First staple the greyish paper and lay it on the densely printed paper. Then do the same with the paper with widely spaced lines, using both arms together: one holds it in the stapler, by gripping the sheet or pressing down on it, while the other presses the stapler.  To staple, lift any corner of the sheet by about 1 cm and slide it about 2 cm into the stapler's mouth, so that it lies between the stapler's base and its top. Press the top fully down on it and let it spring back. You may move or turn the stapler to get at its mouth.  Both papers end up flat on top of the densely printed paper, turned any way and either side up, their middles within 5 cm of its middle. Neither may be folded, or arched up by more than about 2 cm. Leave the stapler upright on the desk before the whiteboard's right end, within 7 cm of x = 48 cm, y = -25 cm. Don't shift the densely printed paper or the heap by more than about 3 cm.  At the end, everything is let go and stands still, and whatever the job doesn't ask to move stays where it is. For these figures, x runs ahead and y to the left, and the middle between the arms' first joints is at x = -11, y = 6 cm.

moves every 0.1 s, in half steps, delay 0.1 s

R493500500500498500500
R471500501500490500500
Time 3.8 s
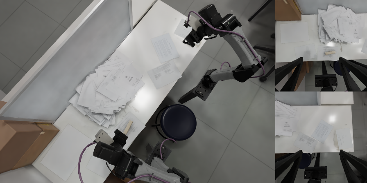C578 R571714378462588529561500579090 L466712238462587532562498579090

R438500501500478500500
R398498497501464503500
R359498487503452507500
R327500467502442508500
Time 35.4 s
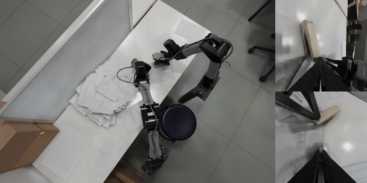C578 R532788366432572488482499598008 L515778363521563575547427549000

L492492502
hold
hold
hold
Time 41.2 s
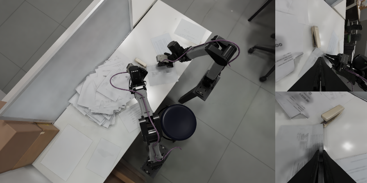C578 R538786362431572489482499598008 L508763348520566572546429553000

R527436505 L473414434515482502500
R522456502493498493493 L474420458517484503500
R518450504493496493493 L470418462518482504500
R521448504491496492493 L466418457518480504500
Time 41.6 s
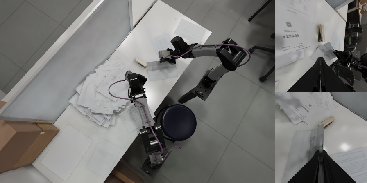C578 R539774365429570491483495598008 L506758334516568572543430557000

R521456501491496492493 L471426460517482503500
R520450510494496494493 L467420455518480504500
R523454517493496493493 L465420450518478504500
R525460532491502492493 L464424433516476505500
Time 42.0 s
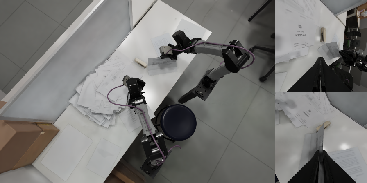C578 R540764369429570491483496598008 L503755326511567573539429559000

R524464541493504493493 L459420430516474505500
R526484549493506493493 L459420430516474505500
R527502555491508492493 L460428425514474504500
R526518561488508493493 L463436420511474502500
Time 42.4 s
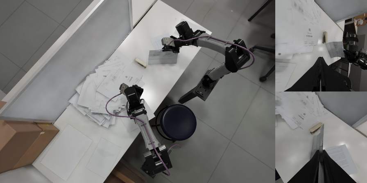C578 R542756379428570495487494599008 L497748314502565576533428561000

R523522562490508494493 L465442417508474503500
R515530559492504495493 L465442417508474503500
R510538556492500497493 L466446415508474503500
R505556553492498497493 L467450413508474503500
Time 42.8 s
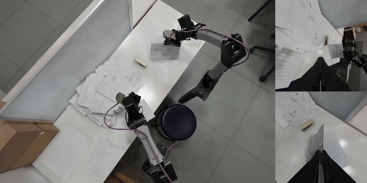C578 R545758391429571498493496600008 L492743302492565576526428564000

R502566549492496497493 L469454414508476503500
R498570548494496499493 L469460414506476501500
R496566552 L469464414506476501500
R495566553 L470470413506476501500
